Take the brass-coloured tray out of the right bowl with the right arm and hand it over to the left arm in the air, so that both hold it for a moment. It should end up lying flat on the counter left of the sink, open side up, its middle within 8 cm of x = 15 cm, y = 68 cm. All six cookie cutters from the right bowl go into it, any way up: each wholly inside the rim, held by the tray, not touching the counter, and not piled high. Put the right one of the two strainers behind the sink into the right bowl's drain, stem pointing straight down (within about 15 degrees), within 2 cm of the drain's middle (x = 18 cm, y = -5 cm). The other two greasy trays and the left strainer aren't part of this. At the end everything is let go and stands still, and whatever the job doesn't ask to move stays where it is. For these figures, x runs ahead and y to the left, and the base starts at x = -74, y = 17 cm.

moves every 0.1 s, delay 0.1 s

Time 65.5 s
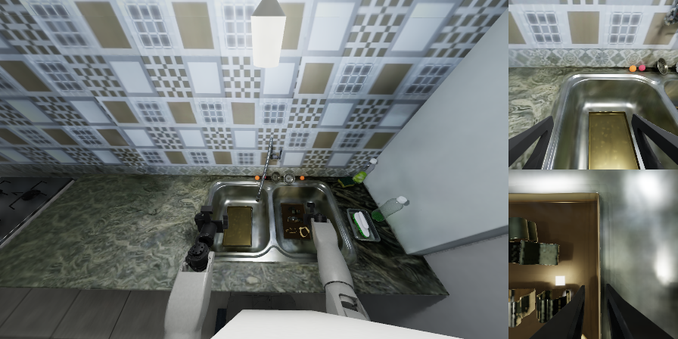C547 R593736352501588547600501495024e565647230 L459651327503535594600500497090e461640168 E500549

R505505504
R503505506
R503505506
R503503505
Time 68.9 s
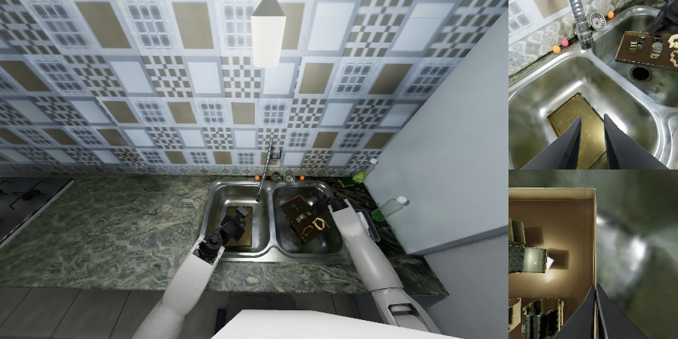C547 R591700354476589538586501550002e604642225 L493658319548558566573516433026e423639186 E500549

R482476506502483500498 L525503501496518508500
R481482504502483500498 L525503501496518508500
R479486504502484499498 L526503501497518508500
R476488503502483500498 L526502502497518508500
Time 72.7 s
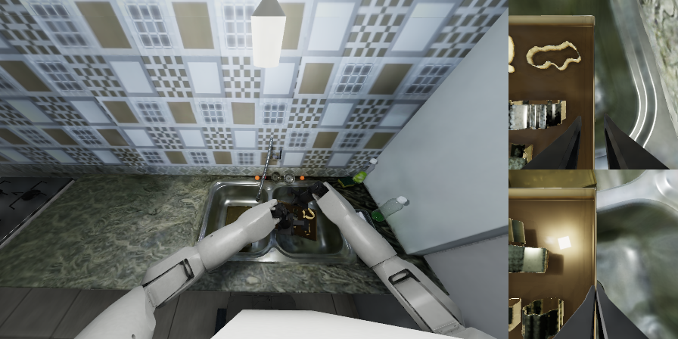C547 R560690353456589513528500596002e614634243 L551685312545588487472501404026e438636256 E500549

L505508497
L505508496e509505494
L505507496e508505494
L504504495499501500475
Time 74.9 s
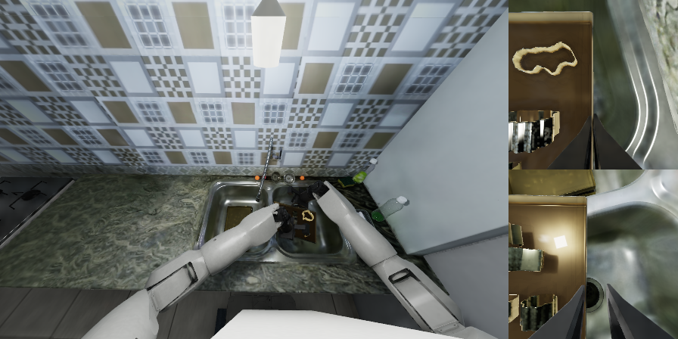C547 R560688354455588513528500596024e614634243 L552691309543589485471499404003e440638254 E500549

R500503498 L501497502
R500502499 L501498502
R507488497 L500498502
R513474496 L500499502
R513479497
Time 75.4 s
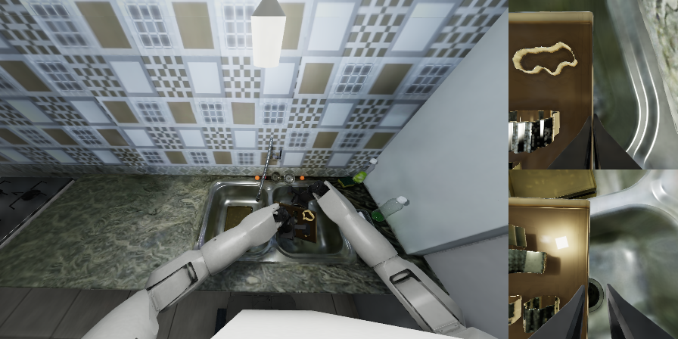C547 R559686353454588513527500596024e615633243 L552690309544589486471499404003e440638254 E500549

R513486505502505501500 L497499501
R507487508502507502500 L495499501
R501490511502511504500 L488500501
R497492515504513505500 L483501500500499500498
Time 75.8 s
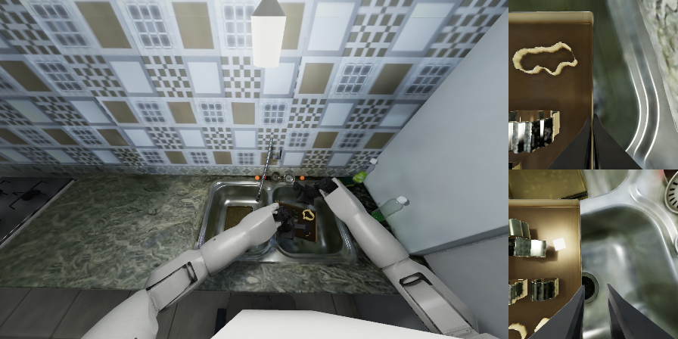C547 R565679356455587519534497594024e618633241 L552689310544589486470500404003e439638254 E500549

R494496517504514506500 L473502499499498500498
R492499515504514506500 L468503498499498500498
R492499516504514506500 L463503497499498501498
R493498516504514506500 L461503497499497501498
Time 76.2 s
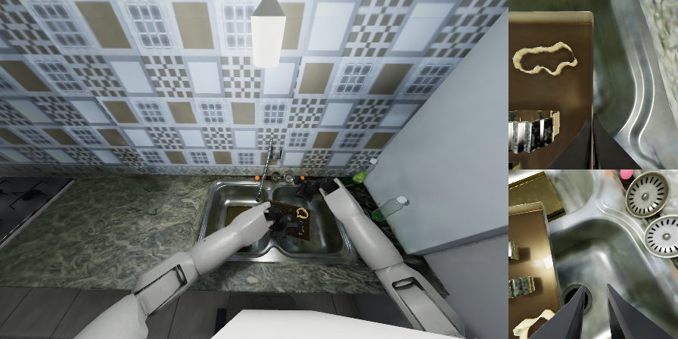C547 R565676364454582535552493585024e611636239 L542688311545588487472500404003e432637251 E500549

R494499516503514507500 L460502497
R494500516504514507500 L460502497500498500498
R494501515504513506500 L460503497500498501498
R494504513503513506500 L461503497499497501498
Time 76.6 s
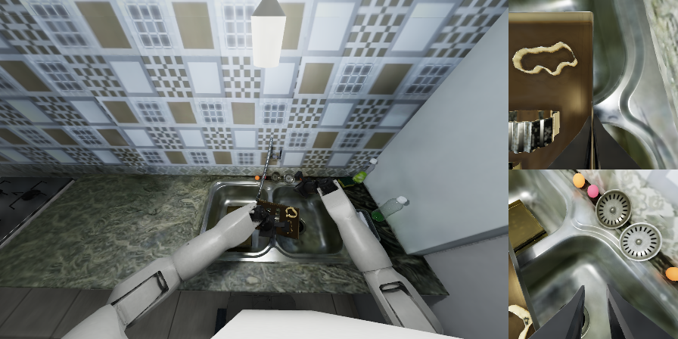C547 R564673372457575550568491573024e601641237 L528688311546588489476501403003e421634247 E500549

R494505513503513506500 L461503497
R495505513503513506500 L461502497499498500498
R495506512503512506500 L461503497499498500498
R495507512503512506500e461507497 L460503497499498501498
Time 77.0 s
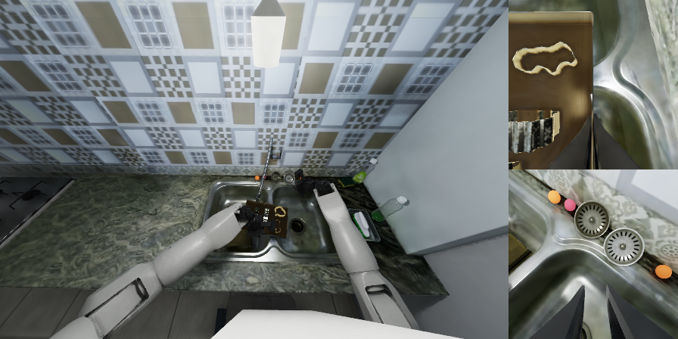C547 R564674378462569562581492558024e589644236 L513688312546588490478500402003e410631242 E500549

R496508511503512506500e461505498 L460504496499498501498
R495509511504512505500 L459503498e478491482
R495509510503511505500 L460504498500498501498e479490482
R494510509503510506500 L461505496499498501498
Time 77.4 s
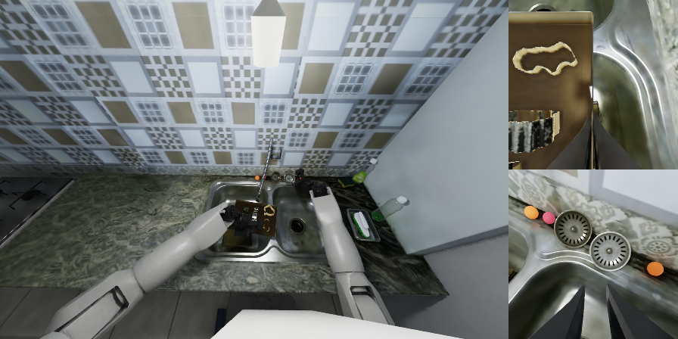C547 R565676384470563572590494542024e576646236 L498688313546588492481501402003e401627237 E500549

R498508510503510505500 L462504494498498500498
R498508510503509504500 L460504496
R496507510502506504500 L458504498500498501498
R497506510501505503500e496498506 L459505497
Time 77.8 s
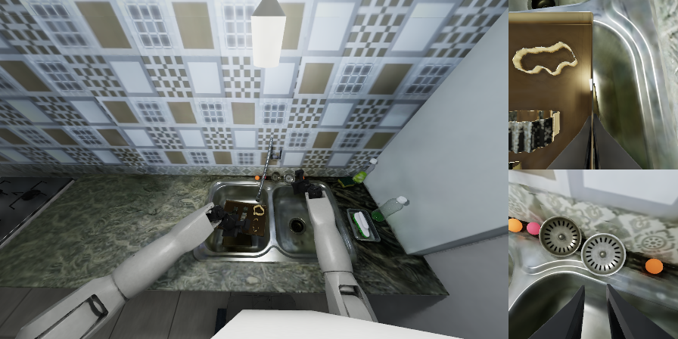C547 R565680387477558578595498530024e567646237 L484688313547588492483500401003e394622232 E500549

R500503511501504502500e503498507 L459505497499498501498
R504502511502503501500 L459505498498497501498
R503504509 L459505499499497501498
R500505508 L458505498
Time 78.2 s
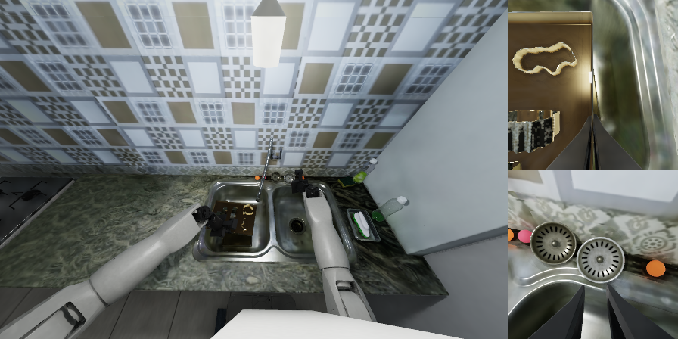C547 R565682391480556580597499525024e566645239 L470688313547588493486500401003e386616228 E500549

R500504508 L458505497499498501498
R501503509e510498509 L457505498
R501502510e511497509 L458505498
R504503507 L458504498499498501498
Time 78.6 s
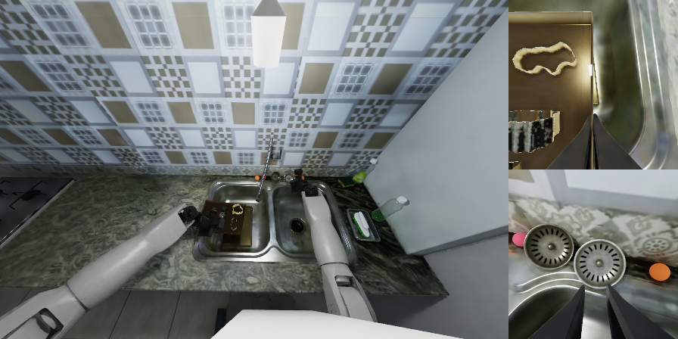C547 R565684394480556581597501524024e567644242 L455689314547588494487500401003e380610225 E500549

R503501505 L458504499499497501498
R501501503 L458504498499497501498
R501501502 L458504498
L458504498499498501498e492490492
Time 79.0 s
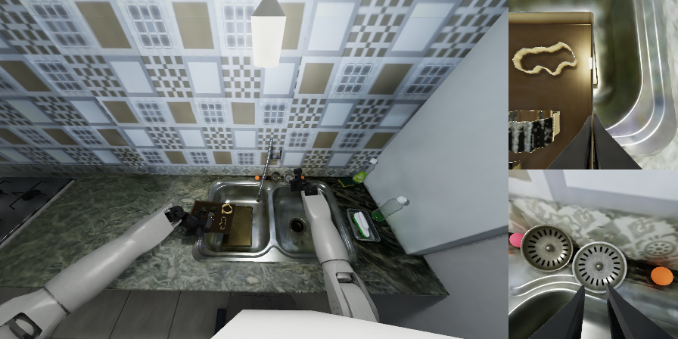C547 R565684395479556580597500525024e569644243 L441689315547588495489500401003e376604223 E500549

Re508500501 L458504499e493491492
Re509500501 L458505497498497501498
R503500501 L459505495498498500498
L458504498499498501498
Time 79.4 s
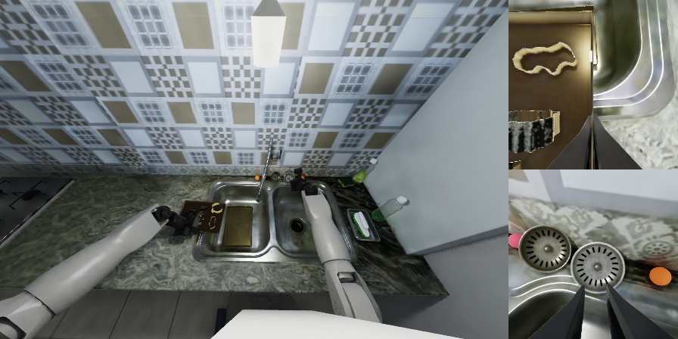C547 R566684395480556581597500524024e570644244 L426690315547588496491500400003e373601221 E500549

L457503499499497501498
L457502499499497501498
L457502498
L457503498499498501498
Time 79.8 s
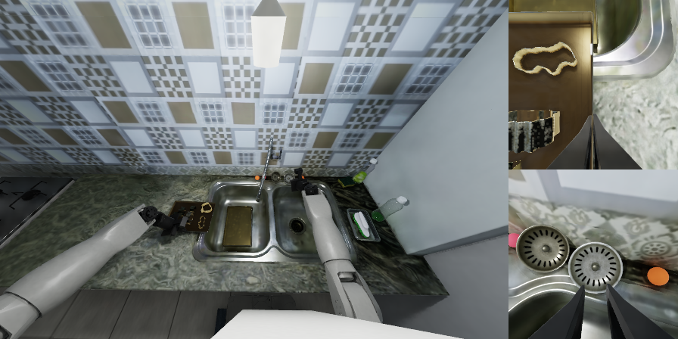C547 R566684396480556581597500524024e571644244 L411690316547588497494500400003e370597220 E500549

L458503499
L461503499499497500498
Re507500500 L466504499
Re507500500 L470505500
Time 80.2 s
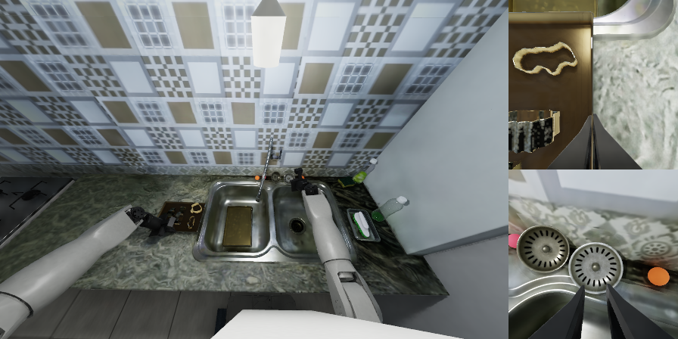C547 R566684396480556581597500524024e571644244 L397692316547588498496500400003e369595220 E500549

R502500499 L477506501
R503500500 L483507501
L490507500
L496508499
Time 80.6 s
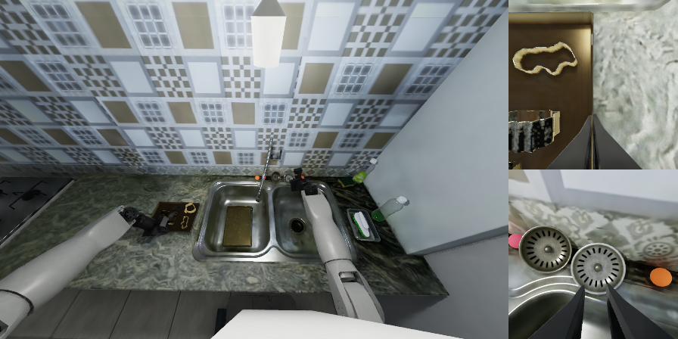C547 R565684396480556581597500524024e572644244 L389693317546589498496500400003e370595221 E500549

L498507498
L497505498
L497502499499499500522
L496501499499499501522
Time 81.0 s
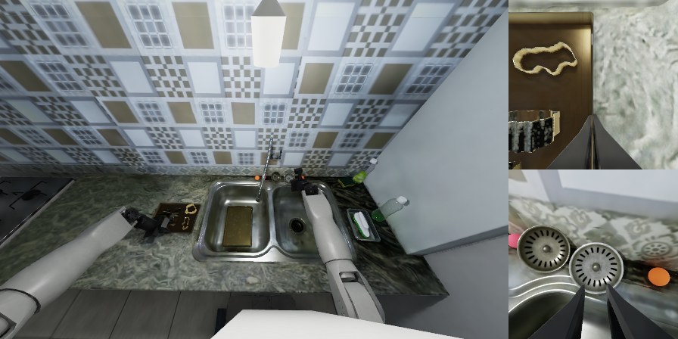C547 R566684396480556581597500524024e572644244 L389695317547588498496500400005e371597221 E500549

L497501499499499501517
L496503496
L496504495
L496503495
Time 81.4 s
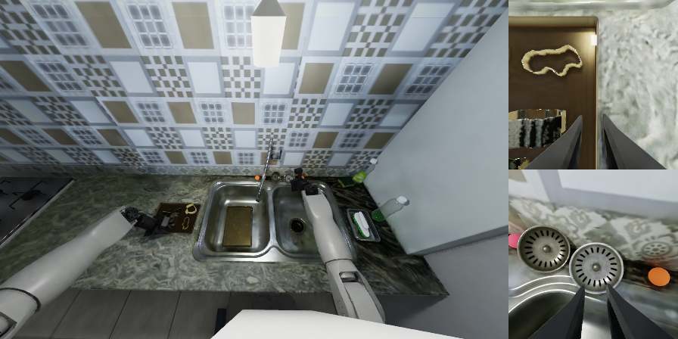C547 R566684396480556581597500524024e572644244 L390695318547588499497501400023e371597222 E500549

L498502497
L493490498
L488479499
L488483499
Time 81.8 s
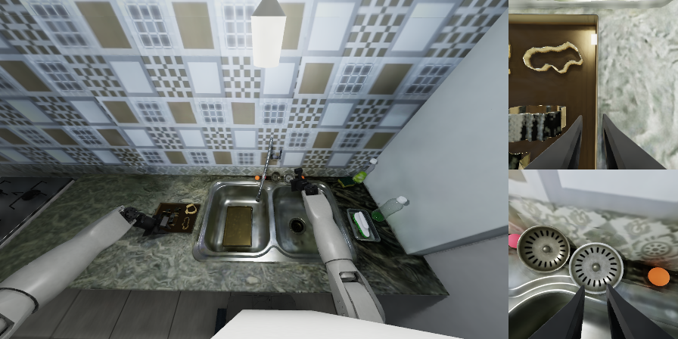C547 R566684396480556581597500524024e572644244 L388693318547588499497500400023e370596221 E500549

L488483500
L491484498
L493485497
L494492496
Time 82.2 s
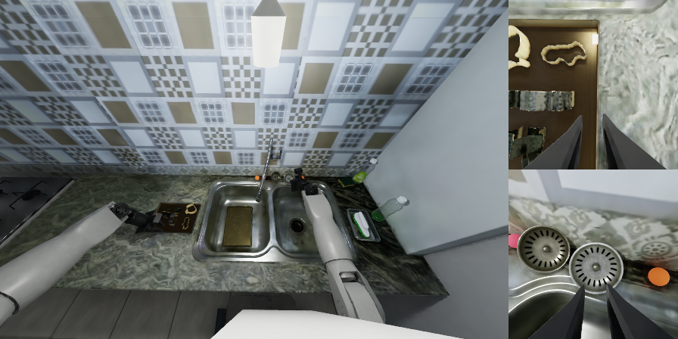C547 R566684396480556581597500524024e572644244 L384686318547588499498500400023e367590221 E500549

L495492499
L497492499
L496493498
L495493499
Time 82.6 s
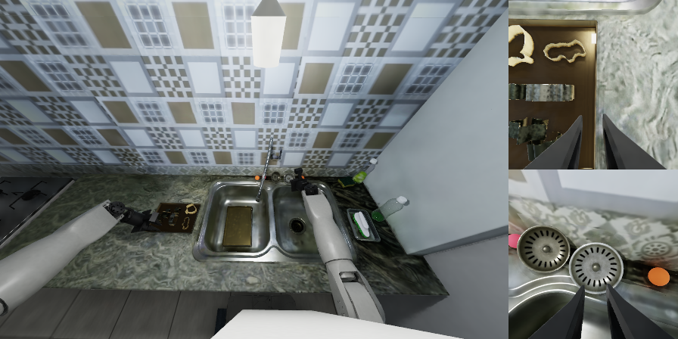C547 R566684396480556581597500524024e572644244 L382682318546589499498500400023e366587220 E500549

L496493499
L498493499
Re505500500 L498493498
Re506500500 L498496498
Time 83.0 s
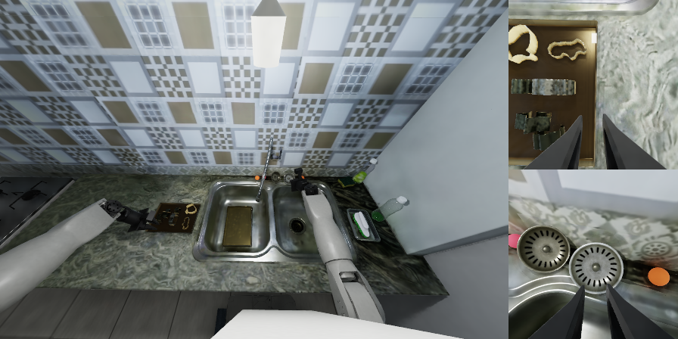C547 R566684396480555581597500524024e573644244 L380679318546589499498500400023e365585220 E500549

L499498499e501502497
hold
L501502498
R498500500 L502504497
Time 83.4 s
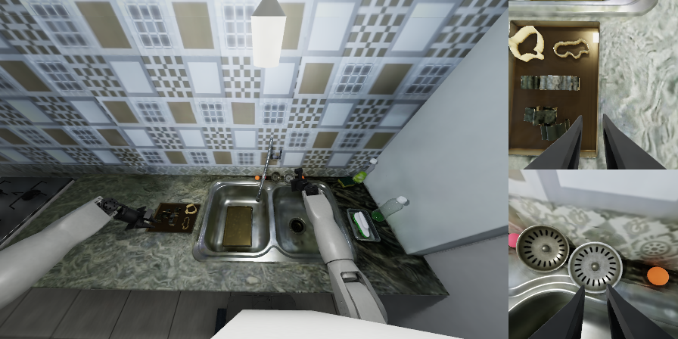C547 R567684396480556581597500524024e574644244 L378676319546589500498501400023e364584220 E500549

L502504497
L502502499
hold
hold
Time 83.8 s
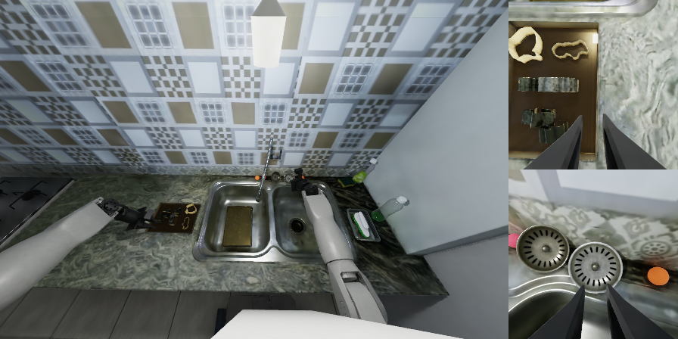C547 R566684396480556581597500524024e574643244 L379677319547589500498501400023e364585220 E500549

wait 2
R498504508500503500500
R496508515500507500500
R492508517500506501500
R487505515500503501500
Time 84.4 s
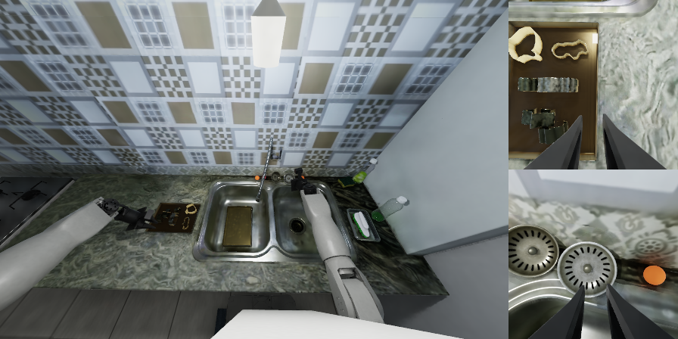C547 R568687399486556581598499518024e572642247 L379677319547589500498501400023e364585220 E500549

R493506513
R497507511
R499506511
R498506510e505495512
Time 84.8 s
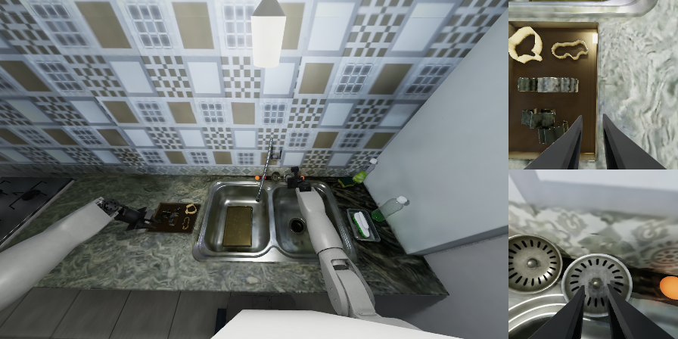C547 R564689403486556581599500516024e568640252 L379677319546589500498501400023e364585220 E500549

R499503507500500500475e505497507
R500500503500500500475
R504500500501500500488
R503501500500500500489
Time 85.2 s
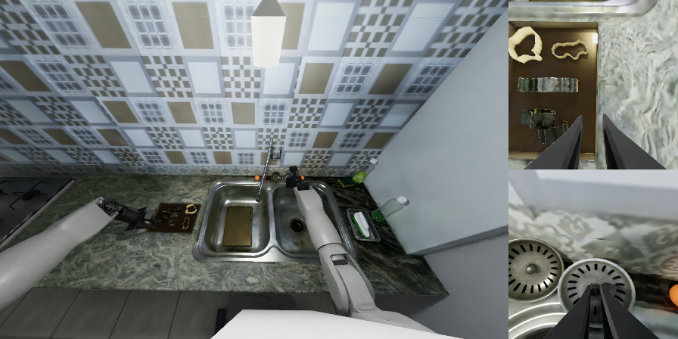C547 R563690406486556581599501517011e569639254 L379677319546589500498501400023e364585220 E500549

R502501500500500500489
R501501500500500500489
R503493495
R504487490
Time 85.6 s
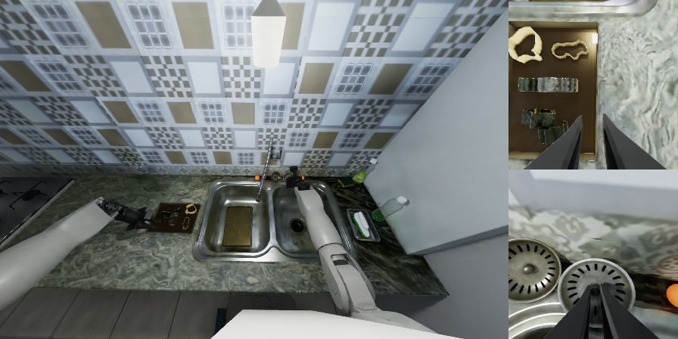C547 R563690406486556582599500516011e570639254 L379677319546589500498501400023e364585220 E500549

R506483487
R508485485
R506492490
R503498496
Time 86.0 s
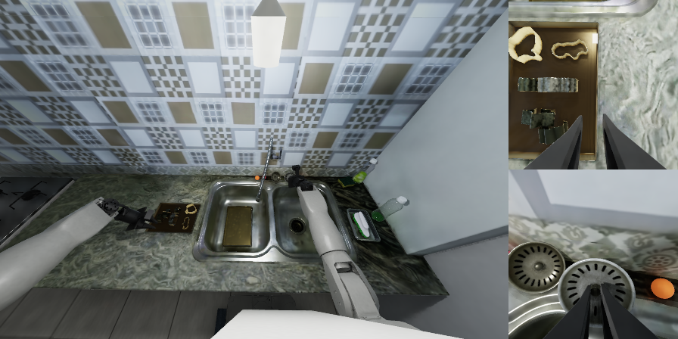C547 R565683402486555582599500517011e571641249 L379677319546589500498501400023e364585220 E500549

hold
hold
hold
R503500485495494497490
R506500471491487494490
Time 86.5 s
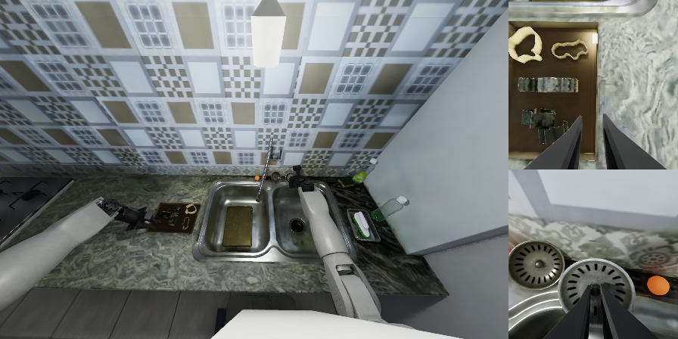C547 R565684400485557581598500518011e573642247 L379677319546589500498501400023e364585220 E500549

R516497464490485491490
R521501463489486491490
R519502464489486491490
R517502465490485491490
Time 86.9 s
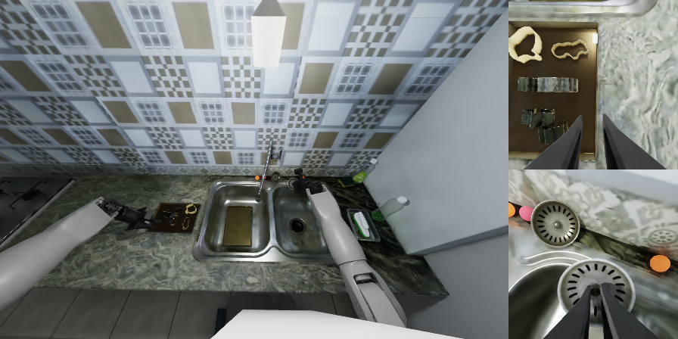C547 R568683386475570567592497538011e587642242 L379677319546589500498501400023e364585220 E500549

R514505466490485492490
R516508468490486492490
R517513470490486492490
R515515472491486492490
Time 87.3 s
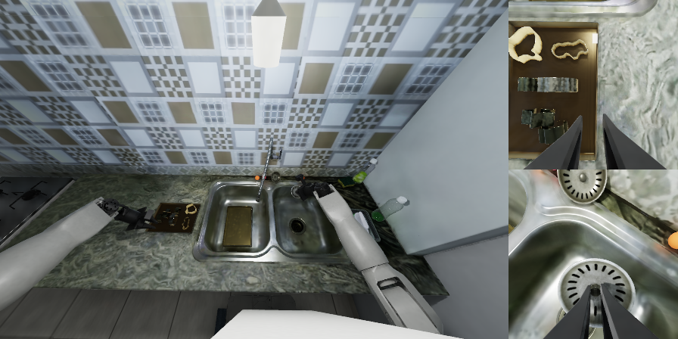C547 R570687372469582549581496558011e605639239 L379677319546589500498501400023e365585220 E500549

R515517476492487492490
R514519477492487492490
R513522477491487493490
R513524477491487493490
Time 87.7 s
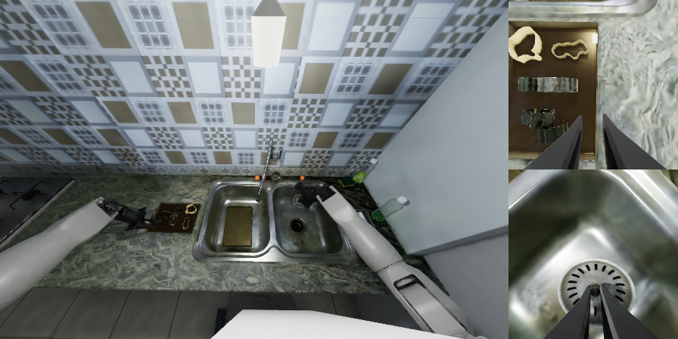C547 R573694360469590531568499573011e617633240 L379677319546589500498501400023e365585220 E500549

R514524478491487493490
R512522478491487493490
R511523481493488494490
R510524484494489495490e501497506
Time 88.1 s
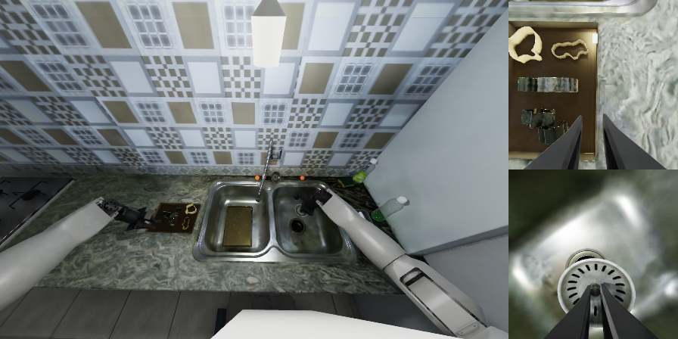C547 R576705350472595512553504585011e623629242 L379677319546589500498501400023e365585220 E500549

R508528487495492496490e494502505
R504531489496494497490
R498532494497496499490
R496529498
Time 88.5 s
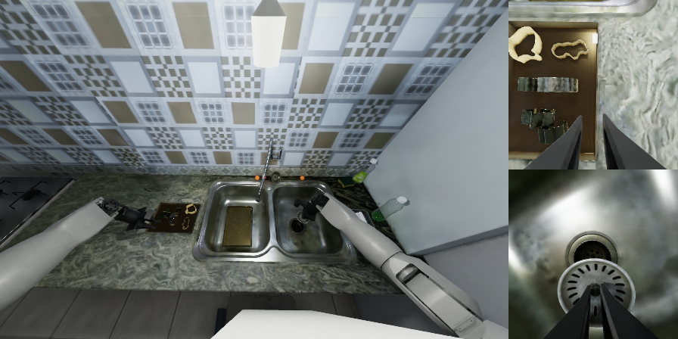C547 R580716344477597502544508589011e622629244 L379677319546589500498501400023e365585220 E500549

R497522501
R498518501
R499515501
R497513501
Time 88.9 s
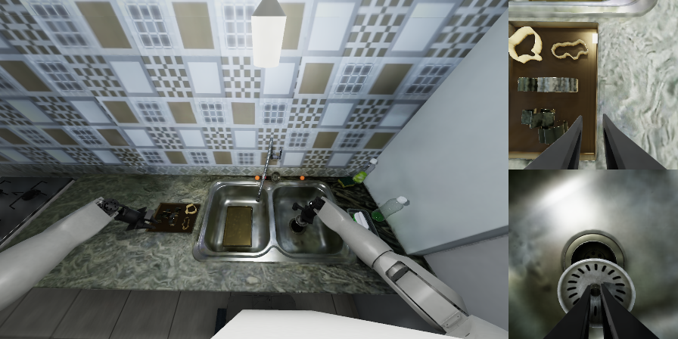C547 R580725344477597501544509589011e617631246 L379677319546589500498501400023e365585220 E500549

R497511501
R498509501
R498505502
R498505501
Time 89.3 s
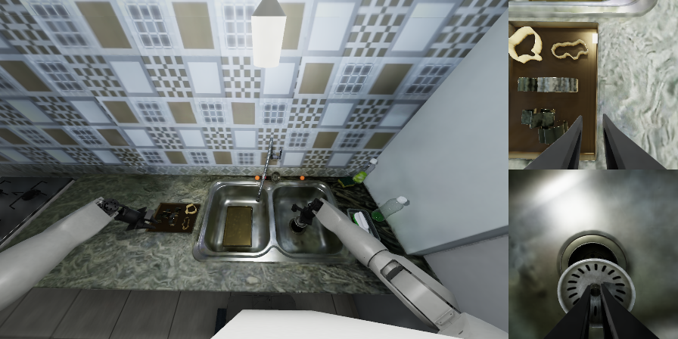C547 R579729344477597501544509589011e615632247 L379677319546589500498501400023e365585220 E500549

R498507501
R498509500
R498506500
R498502501
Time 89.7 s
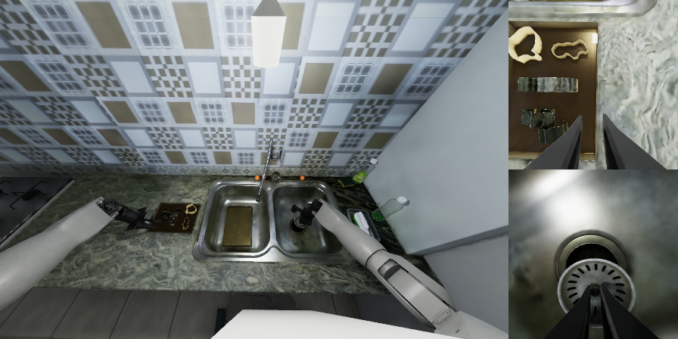C547 R580731344477597501544509589011e614632247 L379677319546589500498501400023e365585220 E500549

hold
hold
hold
hold
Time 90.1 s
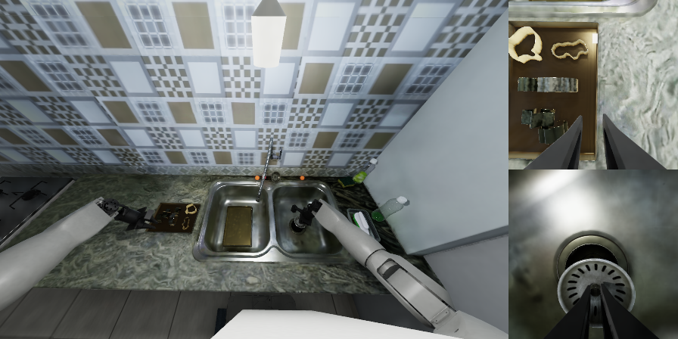C547 R579731344477597501544509589011e613632247 L379677319546589500498501400023e365585220 E500549

hold
R496507499
R494514496
R493517495
R492516495
R496513497
